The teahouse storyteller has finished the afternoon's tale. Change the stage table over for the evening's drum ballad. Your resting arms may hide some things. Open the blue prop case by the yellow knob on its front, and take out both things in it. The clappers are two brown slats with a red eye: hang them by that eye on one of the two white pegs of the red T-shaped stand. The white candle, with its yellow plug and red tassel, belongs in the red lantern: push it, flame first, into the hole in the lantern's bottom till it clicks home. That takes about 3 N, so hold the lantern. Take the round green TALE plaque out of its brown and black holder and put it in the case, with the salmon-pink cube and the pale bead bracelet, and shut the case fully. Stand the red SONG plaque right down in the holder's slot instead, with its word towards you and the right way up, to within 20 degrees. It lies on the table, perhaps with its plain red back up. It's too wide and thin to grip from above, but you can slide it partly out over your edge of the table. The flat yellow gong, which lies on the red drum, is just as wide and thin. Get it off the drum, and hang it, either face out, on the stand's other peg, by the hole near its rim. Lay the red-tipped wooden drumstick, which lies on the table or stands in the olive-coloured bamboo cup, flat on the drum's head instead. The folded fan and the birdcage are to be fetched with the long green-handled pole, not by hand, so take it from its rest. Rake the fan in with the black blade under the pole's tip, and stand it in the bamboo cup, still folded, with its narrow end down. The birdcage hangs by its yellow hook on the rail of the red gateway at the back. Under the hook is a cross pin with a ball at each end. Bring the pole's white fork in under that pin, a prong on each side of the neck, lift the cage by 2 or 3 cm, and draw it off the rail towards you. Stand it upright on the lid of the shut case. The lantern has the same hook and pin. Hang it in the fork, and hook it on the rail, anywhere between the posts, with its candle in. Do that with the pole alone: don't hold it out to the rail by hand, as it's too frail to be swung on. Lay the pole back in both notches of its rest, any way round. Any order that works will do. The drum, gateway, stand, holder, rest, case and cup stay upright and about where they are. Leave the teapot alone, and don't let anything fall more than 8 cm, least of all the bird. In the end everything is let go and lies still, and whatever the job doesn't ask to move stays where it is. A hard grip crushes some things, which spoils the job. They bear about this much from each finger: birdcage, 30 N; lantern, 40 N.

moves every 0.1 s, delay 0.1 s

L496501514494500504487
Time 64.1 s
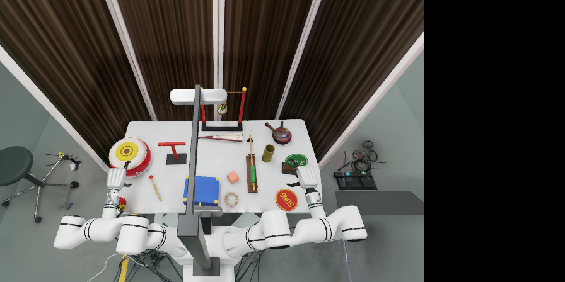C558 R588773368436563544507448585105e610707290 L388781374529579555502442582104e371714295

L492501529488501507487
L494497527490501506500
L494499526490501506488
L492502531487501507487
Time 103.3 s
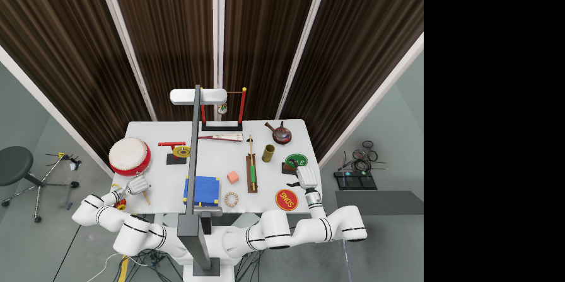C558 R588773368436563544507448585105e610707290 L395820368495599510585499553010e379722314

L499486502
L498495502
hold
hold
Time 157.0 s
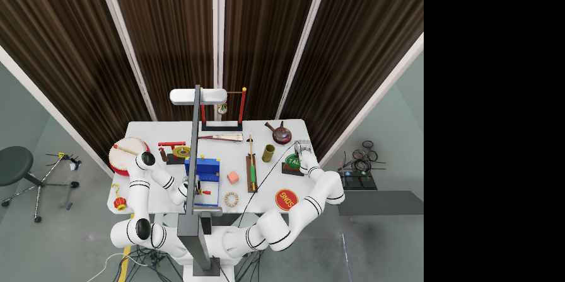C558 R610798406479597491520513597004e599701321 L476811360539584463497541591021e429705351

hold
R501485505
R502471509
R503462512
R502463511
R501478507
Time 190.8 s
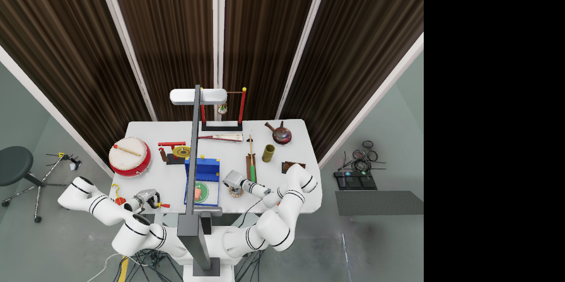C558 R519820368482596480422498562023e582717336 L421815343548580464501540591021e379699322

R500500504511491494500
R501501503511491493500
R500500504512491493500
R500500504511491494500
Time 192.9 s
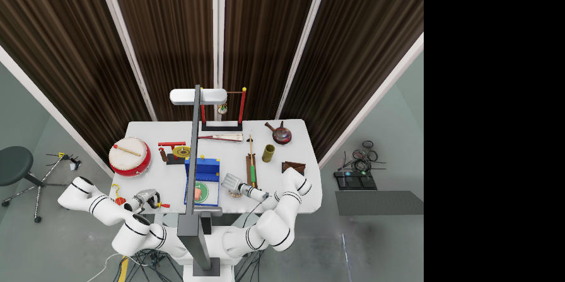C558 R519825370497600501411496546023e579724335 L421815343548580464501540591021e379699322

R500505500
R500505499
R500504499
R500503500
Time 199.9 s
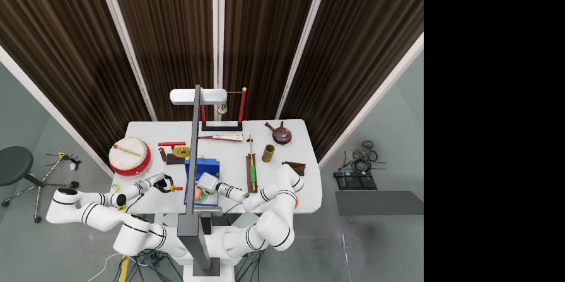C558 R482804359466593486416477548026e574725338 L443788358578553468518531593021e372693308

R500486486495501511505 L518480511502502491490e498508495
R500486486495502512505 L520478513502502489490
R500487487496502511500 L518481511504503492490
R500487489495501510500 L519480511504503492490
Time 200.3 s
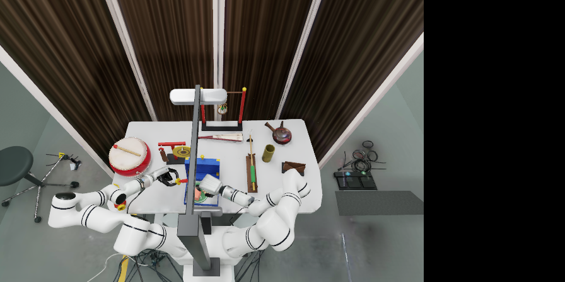C558 R482798353451585480421467552028e580727333 L451780363585542468523526594021e372695308

R499485490494501512500 L521477513502501489490
R500486493495501511500 L519478512503502490490
R500485496494502512500 L511489506502501495490
R499481497493502515500 L503498501
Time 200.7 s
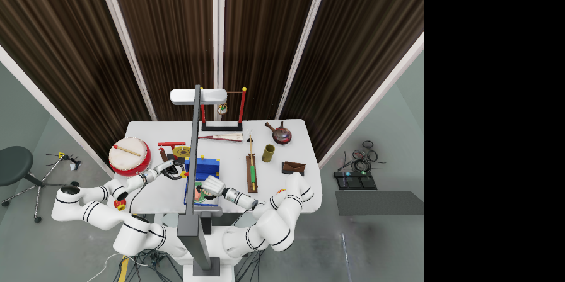C558 R481792349436572472429459558028e583729330 L458772367589532468527520594021e373695312

R499480501493502517500
R498480505492502517500
R498480511492502516500
R499480514493502516500
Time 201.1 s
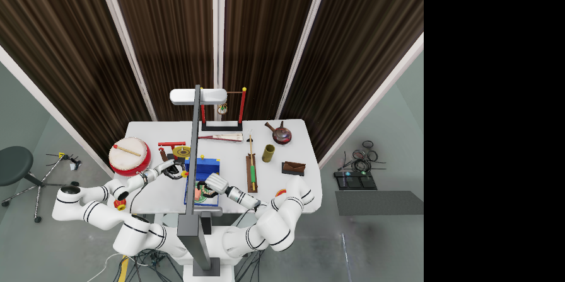C558 R480783351420549466443452566028e582732329 L458772367589531468527520594021e374695312

R498479520493503517500
R498478523493503517500
R498478525493503517500
R497479525493502516500
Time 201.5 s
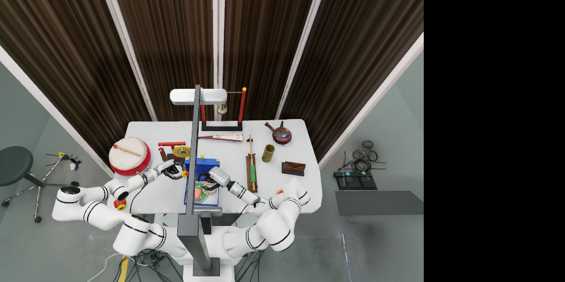C558 R480775360409522465459448575028e579735328 L458772367590531468527520594021e374696312

R497487515496501509500
R498489513497502508500
R499487515495502510500
R499488515496502509500
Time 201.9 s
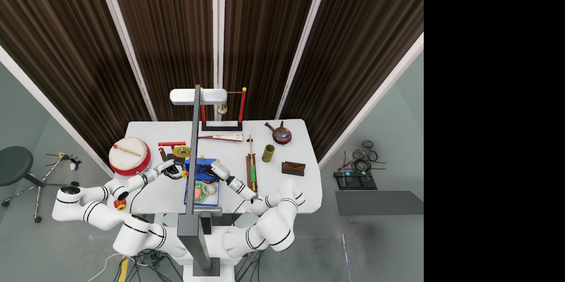C558 R480769366406506465468449580028e576738329 L458772367590531468527520594021e374695312

R499490512498501507500
R495493506499501505500
R492495503499501503500
R491496501
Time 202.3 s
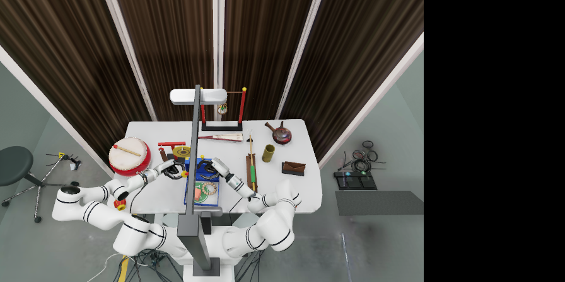C558 R478767368406498466472449581028e573740329 L458772367590531468527520594021e374695312

R493496502499500502500
R493496501
R493496502499501502500
R494496502
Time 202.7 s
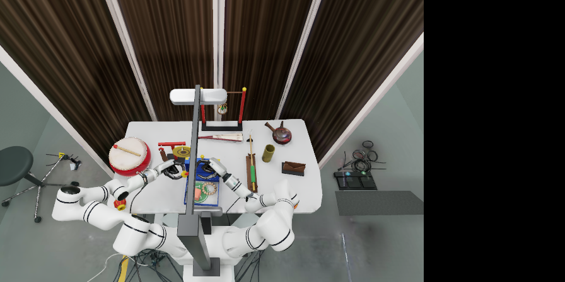C558 R475766369406495467474450582028e572741329 L458772367590531468527520594021e374695312

R497498501
hold
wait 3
R493497498502502499500
R489496495503503497500
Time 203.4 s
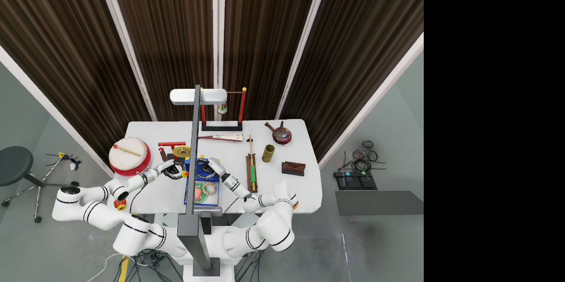C558 R474765369405497469475448582028e571741329 L458772367590531468527520594021e374695312

R489496493502502498500
R495498497
R495499498
R494500499
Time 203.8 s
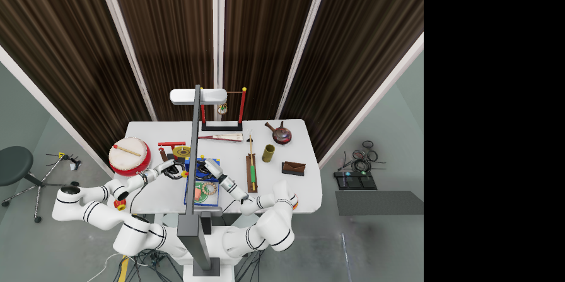C558 R470764367405499470475447581028e570742329 L458772367590531468527520594021e374695312

R493500498
R493500498
R493500498
R494500498
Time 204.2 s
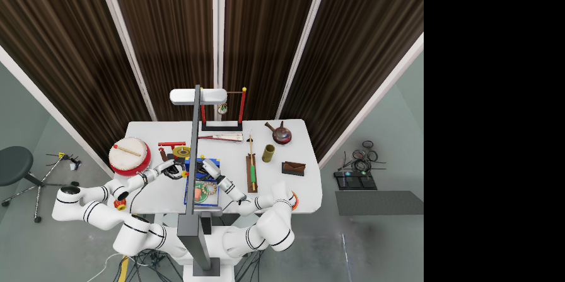C558 R468764366405499470475447581028e569743329 L458772367590531468527520594021e374695312

R496500499500500500468
R499499500500500500468
R500499501500500500490
R500499500500500500490
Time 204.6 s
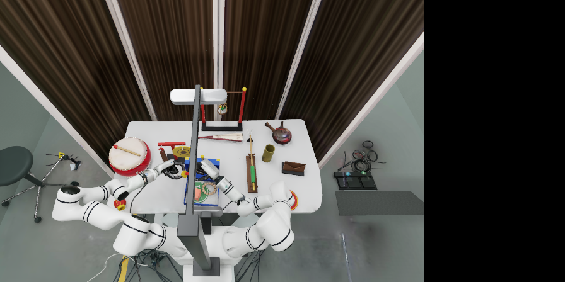C558 R467764366405499470475448581016e568743329 L458772367590531468526520594021e374695312

R500499500500500500490
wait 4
L500500500500501500526
L500500500500501500526
L500501500500500500514
L500500501500500500506
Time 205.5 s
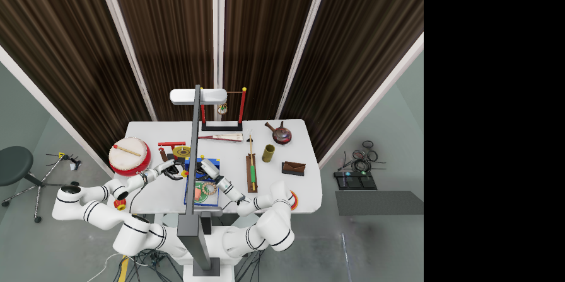C558 R467764366405499470475447581016e568743329 L458772367589531468527520594034e374695312

hold
hold
hold
L491497503
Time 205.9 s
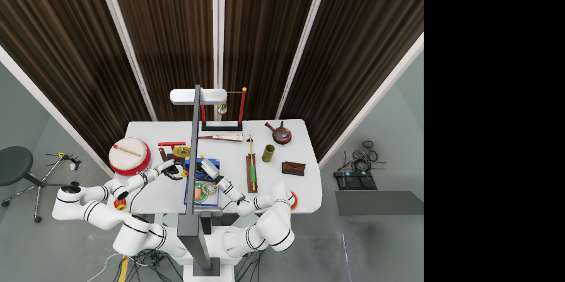C558 R467764366405499470475447581016e568743329 L458772367589531468527520594034e374694313

L484494506
L483495506
L492497502
L493498502
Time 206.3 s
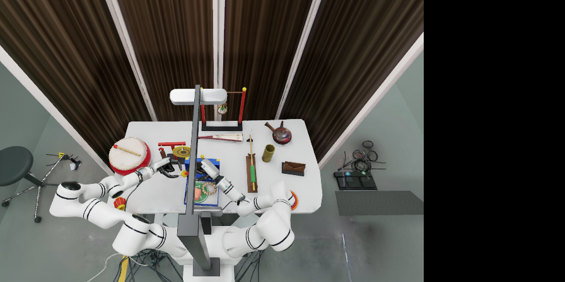C558 R467764366405499470475447581016e568743329 L452770369589531468527520594034e375690314

L492497503
L492497503
L494497502
L494498502
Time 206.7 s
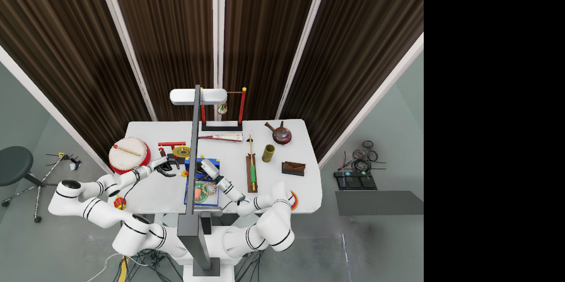C558 R467764366405499470475448581016e568743329 L449769370589531468527520594034e376688314

L493498502
L493498502
L496499502
hold
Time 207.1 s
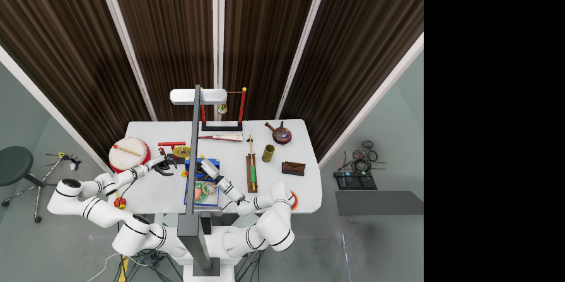C558 R467764366405499470475448581016e568743329 L447768371589531468527520594034e376687315

hold
hold
hold
R515497502499500495490 L502495506504497499524
R529494503498501490490 L503490512509493497524
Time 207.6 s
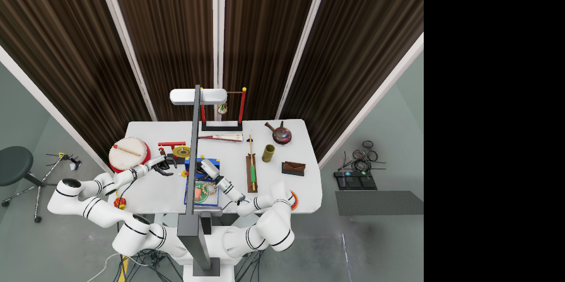C558 R468764365405501469473449581016e572740329 L447767372589533469527517595045e375689313

R536492507498502489490 L504489513509491495512
R536493505497501490490 L504491515509491496515
R537493505497501489490 L505490517510492496515
R535493505498501489490 L505490516509492495509
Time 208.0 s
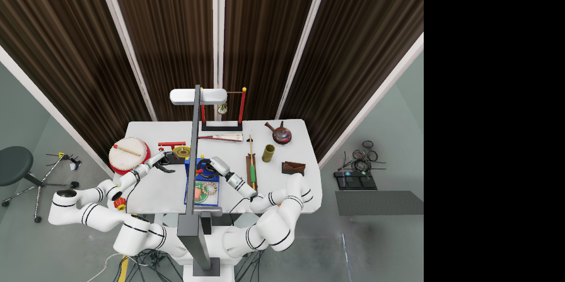C558 R483760367406515470467457584016e585725330 L449763379593533484517500599064e372697308

R535492505498501489490 L508492519509492497500
R536493504498501488490 L511493524510492498500
R535493504498501488490 L513493524509492497500
R534492504498501489490 L514496526509492499500
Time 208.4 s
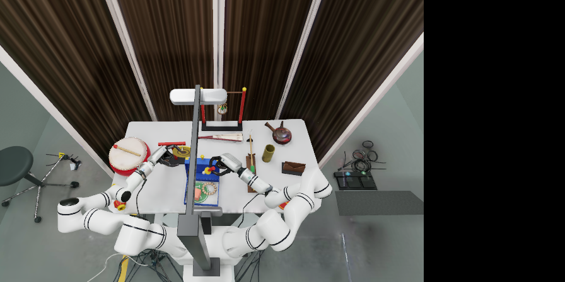C558 R497757368409529470461465585016e594706327 L453761388594534499507484599065e372710306

R534491504498500489490 L516498530509492501500
R534492504498500488490 L518497530509493501500
R534492504499500488490 L517496526508493501500
R535492503498500488490 L514497522507492503500
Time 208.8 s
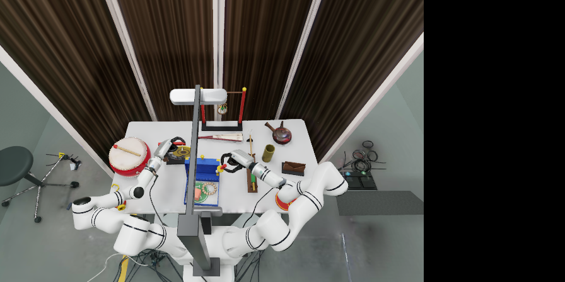C558 R511754370414541469457475587016e596688322 L459761399591538514497470595065e377721312

R534492503499501488490 L513497519506493503500
R519495502500500493490 L510495512500491506500
R505498500 L506495506495488511500
L506496500493488510500
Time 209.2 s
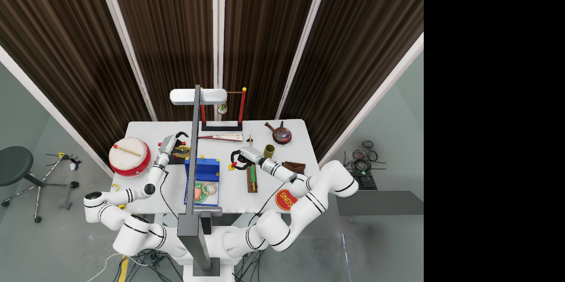C558 R519752370419550469455481587016e596677318 L463760405582550527489467594065e384724320

L506501496492489511500
L511509492488494511500
L515515491485499510500
L516518490485500511500
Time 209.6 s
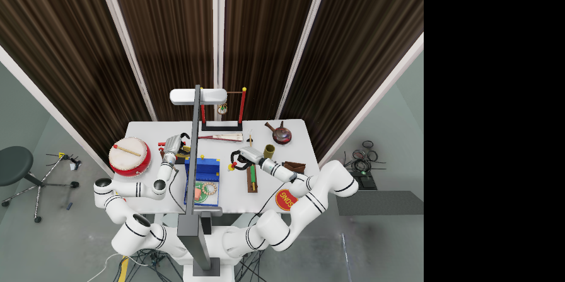C558 R519752370419550469455481587016e595677318 L467764402569568525485480597065e392719332

L519519489485501511500
L519515489484505509500
L515511490484508508500
L513508491485509507500
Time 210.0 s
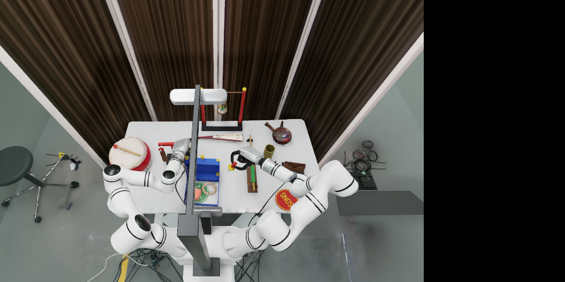C558 R519752370419549469455481587016e595677318 L473771398558581504493500600065e401710341

L515508490485509507500
L515507489485509507500
L516506489485509507500
L515508490485509506500
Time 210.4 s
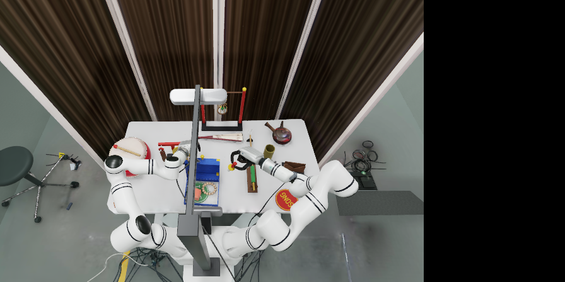C558 R519752370419549469455481587016e595677318 L477775394546586478505522597065e407700345

L515509491485509506500
L509505494491504503500
L507506496497500499500
L502511497
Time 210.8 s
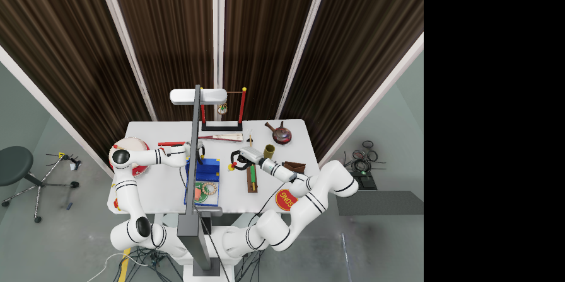C558 R519752370419549469455481587016e595677318 L481778392539585464511535593065e413696348

L501511498
L500509499
L500509499
L500509499
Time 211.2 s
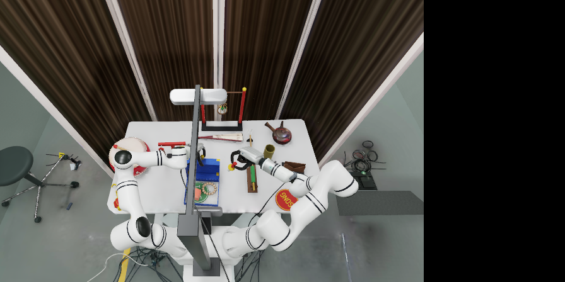C558 R519752370419549469455481587016e595677318 L482781391539585464511535593065e413698348

L500508499
L500507499
L500504499
L500502499
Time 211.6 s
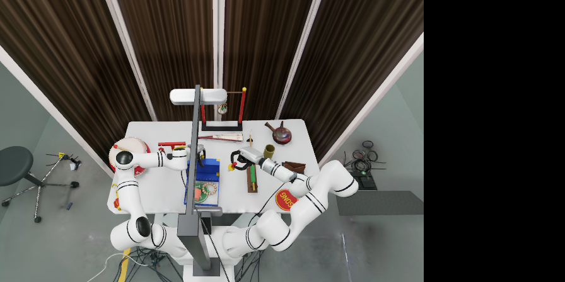C558 R519752370419549469455481587016e595677318 L482784391539585463511535593065e413700348

hold
hold
L499499488508501499500
L498497475516502498500
L496498472515505494493
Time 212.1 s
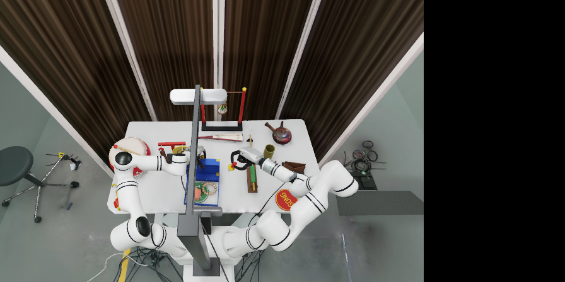C558 R519752370419549469455481587016e595677318 L482783386541587473512524596065e409703346

L497499475512505488493
L498501476510506485493
L499502477510508485494
L500504477509510486492
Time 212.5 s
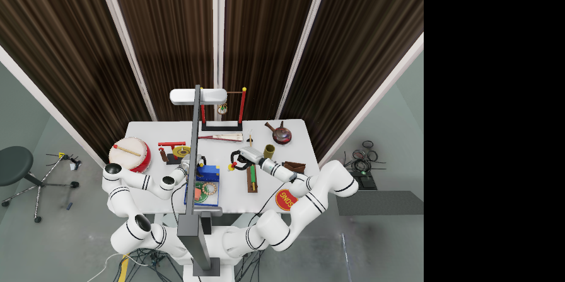C558 R519752370419549469455481587016e595677318 L482782376556581483524504597061e396715336

L500505476509511488494
L500507475511511490495
L500510475513511492500
L500512474515508493500
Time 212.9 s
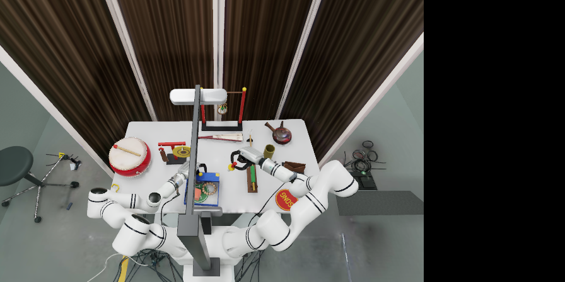C558 R519752370419549469455481587016e595677318 L482785367566574486538483591050e384728315

L499512476517505495500
L499509484511503498500
L499510486512504499500
L500511484517504496500
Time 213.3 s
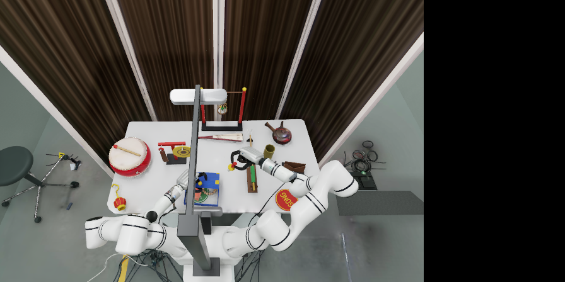C558 R519752370419549469455481587016e595677318 L482788360572569495540464584050e383739297

L501516478520507499505
L503513479519509500505
L504515481518511502505
L505517481517511504500
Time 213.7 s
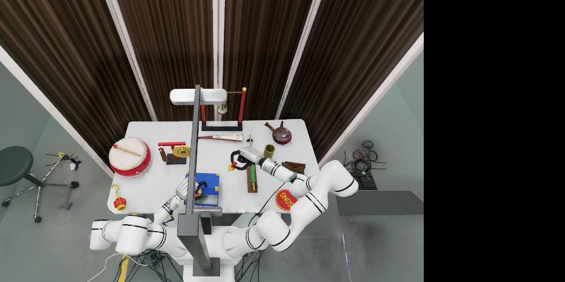C558 R519752370419549469455481587016e595677318 L481796351571570505549444567050e387744297

L505519483515510507500
L505519485513509508500
L503512491508506505500
L503510495506503502500
